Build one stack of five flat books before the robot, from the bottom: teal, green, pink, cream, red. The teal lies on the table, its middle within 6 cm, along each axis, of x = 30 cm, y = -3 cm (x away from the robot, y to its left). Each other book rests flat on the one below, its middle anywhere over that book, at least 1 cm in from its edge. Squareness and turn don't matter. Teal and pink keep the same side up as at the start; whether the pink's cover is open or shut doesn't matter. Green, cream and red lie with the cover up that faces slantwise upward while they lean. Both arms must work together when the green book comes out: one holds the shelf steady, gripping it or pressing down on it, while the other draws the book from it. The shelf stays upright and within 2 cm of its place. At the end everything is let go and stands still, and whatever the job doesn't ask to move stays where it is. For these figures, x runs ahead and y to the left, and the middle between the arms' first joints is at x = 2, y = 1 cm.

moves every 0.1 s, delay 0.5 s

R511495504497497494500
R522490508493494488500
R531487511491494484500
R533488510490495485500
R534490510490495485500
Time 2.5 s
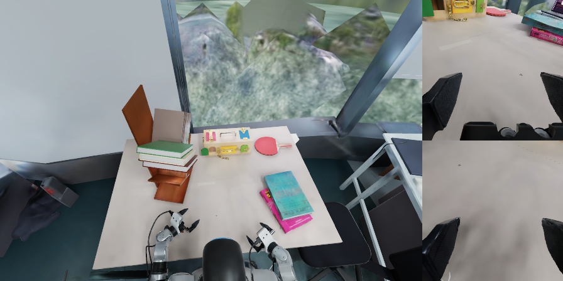C549 R540747320450545574579489560084e566726241 L469742338570520568571482432083e439736260

R534491510491495484500
R535493511491495484500
R535494512492495484500
R536496513492494483500
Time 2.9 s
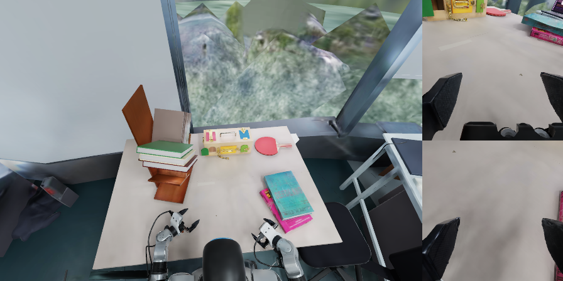C549 R546744323453558566571481568084e573721248 L469742338570520568571482432083e439736260

R535498512492494483500
R536499513492494483500
R536500512492494483500
R537500512492494483500
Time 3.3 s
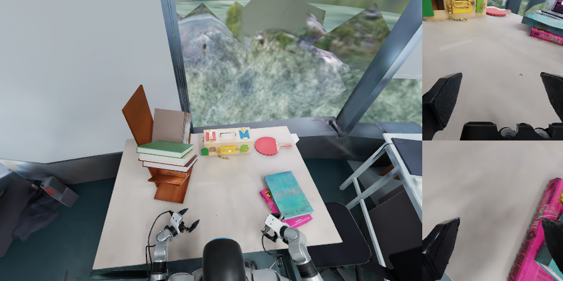C549 R557741327460574554559476577084e580711258 L469742338570520568571482432083e439736260

R537501510491494483500
R535502509491495483500
R532503505491496485500
R528503503492497487500
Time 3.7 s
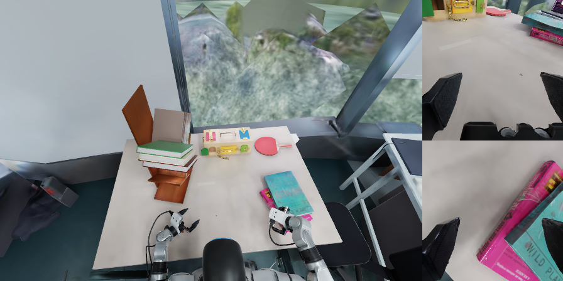C549 R568740331473586543546472584084e582702266 L469742338570520568571482432083e439736260

R520502501495499492500
R517499502497500493500
R515496504499499494500
R514495507500499494500
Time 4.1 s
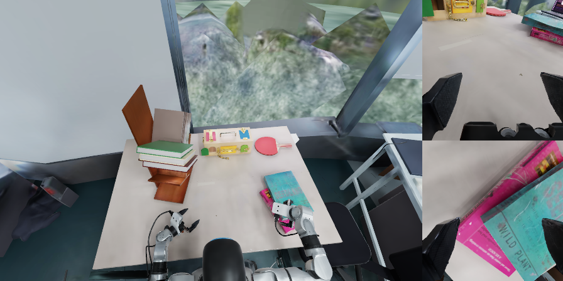C549 R577740336486593534531472591084e582698274 L469742338570520568571482432083e439736260

R514495505499499494500
R513495505499500494500
R513495505499500495500
R512495505500499495500
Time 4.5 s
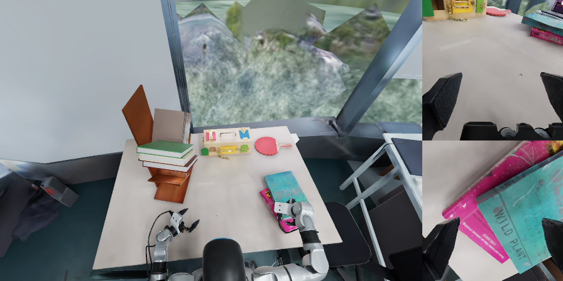C549 R583742337495596526525476594084e581698278 L469742338570520568571482432083e439736260

R510495504500500497500e499493504
R506494503e500493501
R504495502
R503495502502502500500
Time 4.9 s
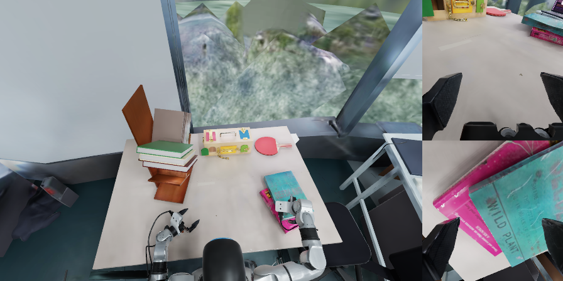C549 R586742338500597524521477595084e580699281 L469742338570520568571482432083e439736260

R503494503503502500500
R503493503503502500500
R502495502503501501500
R501496502
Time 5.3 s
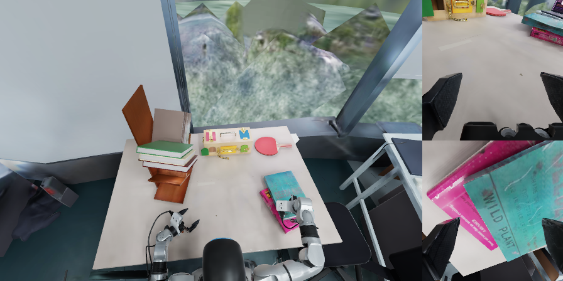C549 R588742339504598521518478596084e579698282 L469742338570520568571482432083e439736260

R501497502
R500498501
hold
hold
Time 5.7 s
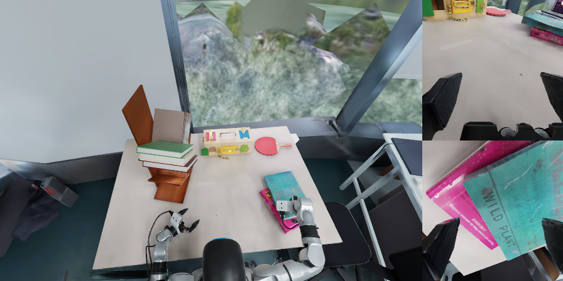C549 R589742339504597522519477596084e579698282 L469742338570520568571482432083e439736260

hold
hold
R499508499
R499517498
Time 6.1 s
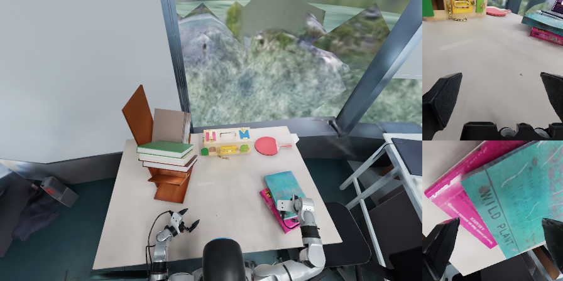C549 R589741339504597524519476595084e579698282 L469742338570520568571482432083e439736260

R498522498
R496524499
R497524498
R498525497
R488516487
R477509477
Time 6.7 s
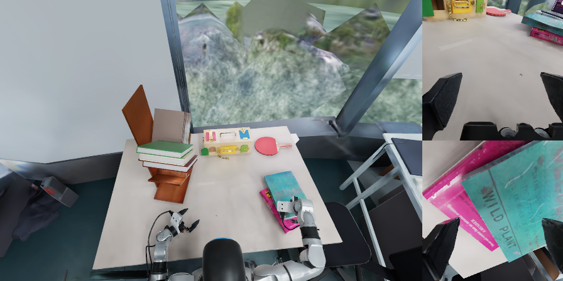C549 R589744339504597524519476595084e580699281 L469742338570520568571482432083e439736260

R474507476497500501500
R468508475496500503500
R465508472497499503500
R469508473496499503500
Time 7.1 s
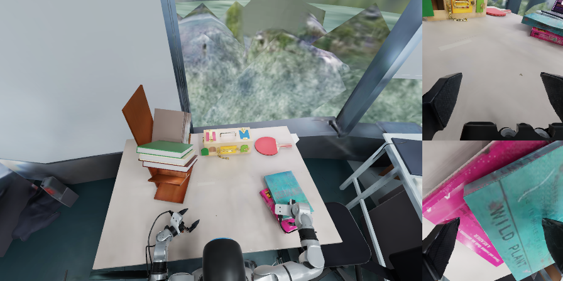C549 R589751339504596526519474594084e580701280 L469742338570520568571482432083e439736260

R467507472496499504500
R468507472496499504500
R470507472496499504500
R481487485497500504500
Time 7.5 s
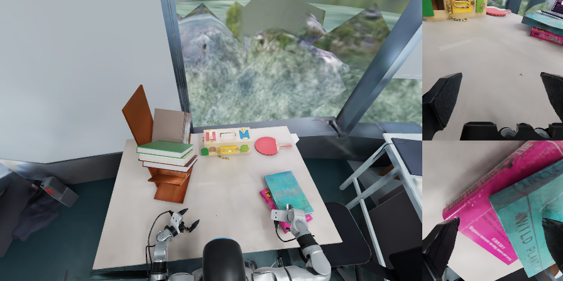C549 R583751332508596528520471594084e581696274 L469742338570520568571482432083e439736260

R497460504
R498466509
R503478512506500500500
R506489507503500496500
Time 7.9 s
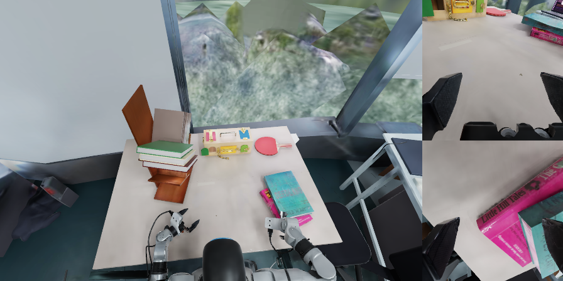C549 R573752322506597525519474595084e581690271 L469742338570520568571482432083e439736260

R504498502
R503500500
R503501500
R502501500
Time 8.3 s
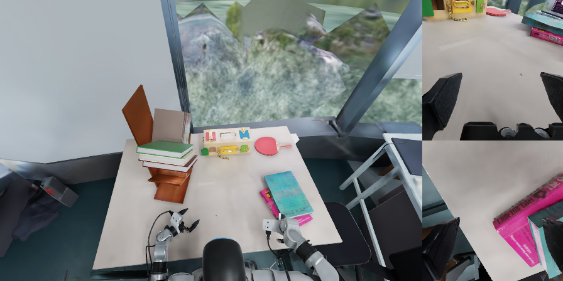C549 R570745320502597522520478595084e582689268 L469742338570520568571482432083e439736260

hold
hold
hold
hold
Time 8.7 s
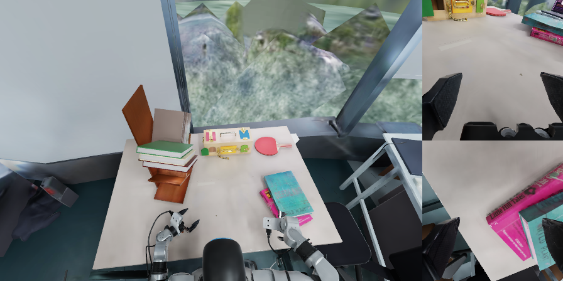C549 R570743321504597524519476595084e581688268 L469742338570520568571482432083e439736260

R515501504500503498500
R529503508501505496500
R536504511502506495500
R538504511502506495500
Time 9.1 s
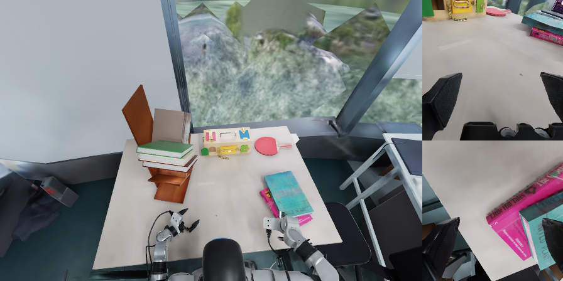C549 R570743321504597524519476595084e581688268 L469742338570520568571482432083e439736260

R540505510502506494500
R538507507500507495500
R539509506499507494500
R541510504498507494500
R542509504499507493500
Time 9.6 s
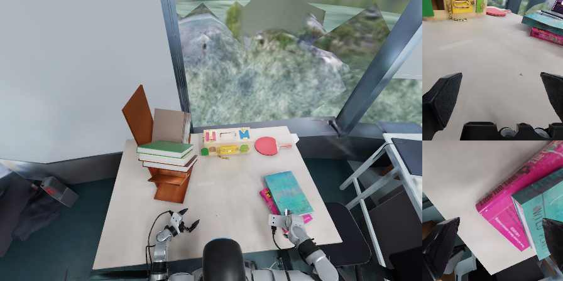C549 R580744325510596526524472593084e581688269 L469742338570520568571482432083e439736260

R542507505499507493500
R542505507500507493500
R540505506500506493500
R541508505499507493500
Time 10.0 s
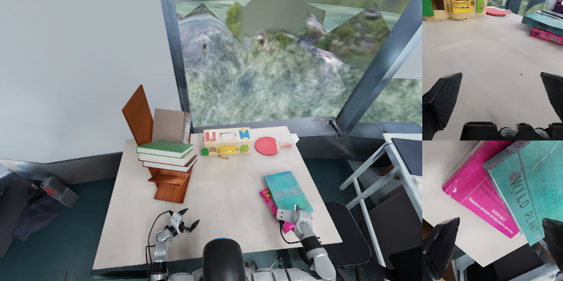C549 R592744330517594529530467590084e581692272 L469742338570520568571482432083e439736260

R541510506500507494500
R535509503499506495500
R525518496498503496500
R514528495498501497500
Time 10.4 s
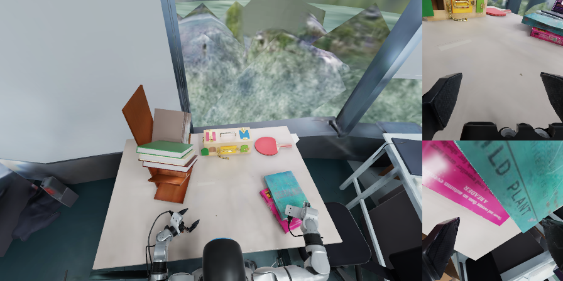C549 R606746335526592529534463586084e581699277 L469742338570520568571482432083e439736260

R500522496
R492508497
R478498498500493505500
R465495501502488512500
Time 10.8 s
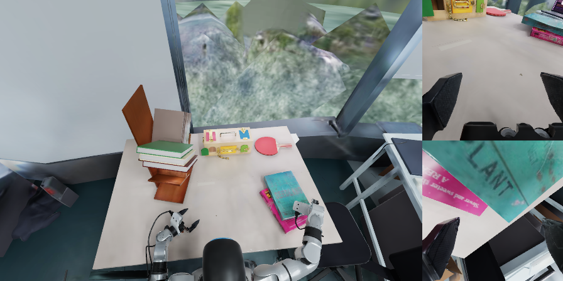C549 R618749338534589529539458582084e578704285 L469742338570520568571482432083e439736260

R458496500502483517500
R454498501502481519500
R451500500502480520500
R453500498502481519500
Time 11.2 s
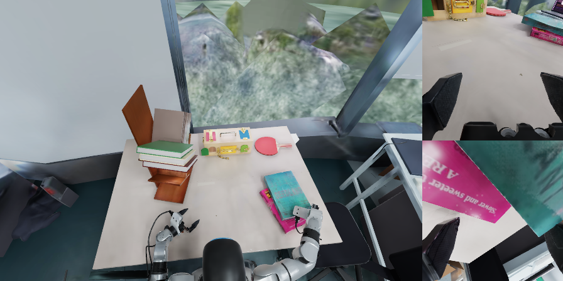C549 R619756335536589526538461584084e577706285 L469742338570520568571482432083e439736260

R466499500502487514500
R484475504502493508500
R498455504502497504500
R501462503502499502500
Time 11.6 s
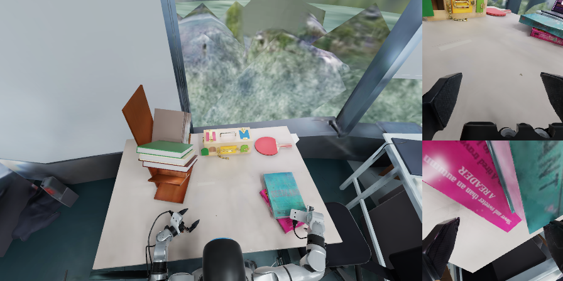C549 R609755333518594530530465589084e580703278 L469742338570520568571482432083e439736260

R499482502502500503500
R496496502
R498496502
R497497502
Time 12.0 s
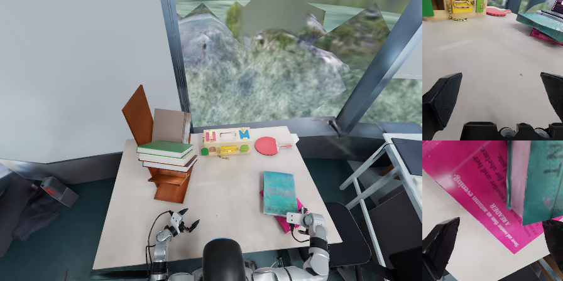C549 R600752331501595531522470593084e581701275 L469742338570520568571482432083e439736260

R497497502
R498498502
hold
hold
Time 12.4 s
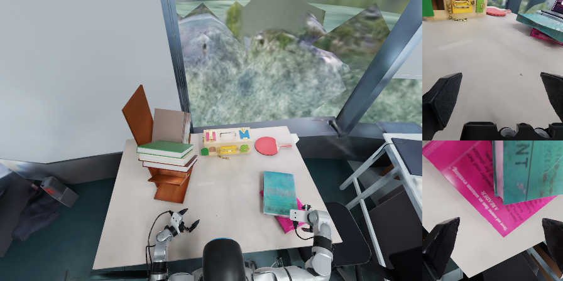C549 R601746331500595531522469593084e581697275 L469742338570520568571482432083e439736260

hold
hold
R486501504506498498500
R471503508513497496500
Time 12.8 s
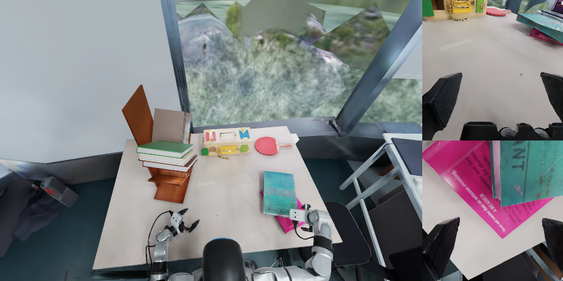C549 R600745332499595532522469592084e581697274 L469742338570520568571482432083e439736260

R468502510513496497500
R462499517517495499500
R462498518520496498500
R468499514516496498500
R465496517518496498495
R465498517519496496495
R471503508514497496500e503512496
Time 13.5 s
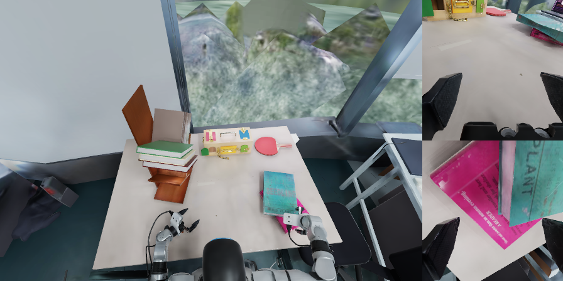C549 R593747332502591541517459590084e582691269 L469742338570520568571482432083e439736260

R472506505513497495500e504523496
R471511502514497494500
R473506504512496494500
R479508503513497494495
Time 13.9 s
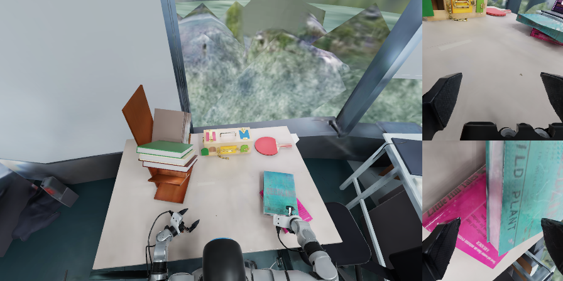C549 R581747336501581559512441580081e581688268 L469742338570520568571482432083e439736260

R482507507517497494495
R486506510521498496492
R494503511522498495494
R500502512523499496491
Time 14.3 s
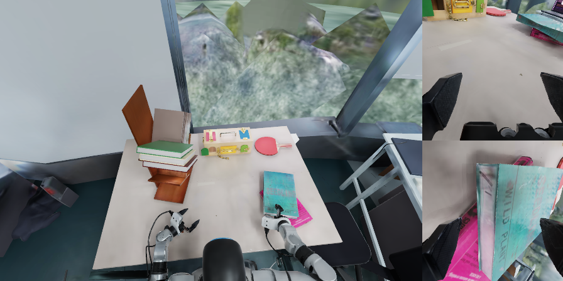C549 R569748340501568573508427568080e582695268 L469742338570520568571482432083e439736260

R499501513523499496493
R498500513523498497491
R497500513523498496494
R497501508515498497460
